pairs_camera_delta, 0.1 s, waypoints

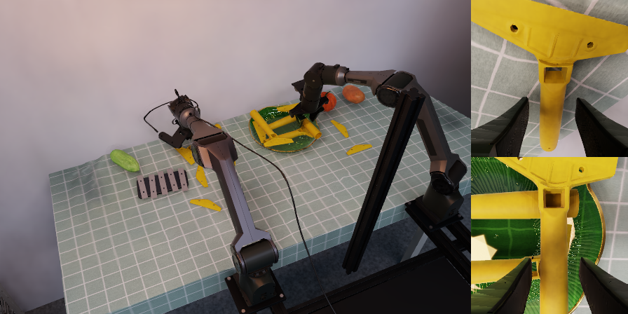R 244 -129 1470, -1 57 82, 89 -37 27, 45. L -126 -58 1449, 17 41 90, -78 -50 38, 45. Camera 1016, 0 -70 -71

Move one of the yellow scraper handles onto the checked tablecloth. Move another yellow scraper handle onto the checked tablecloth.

R: position x=+0 y=+2 z=+4 rotation rx=+0.3 ry=-0.3 rz=+0.2 grip=-1 | L: position x=+5 y=+1 z=+9 rotation rx=+0.8 ry=+0.2 rz=+1.1 grip=-1
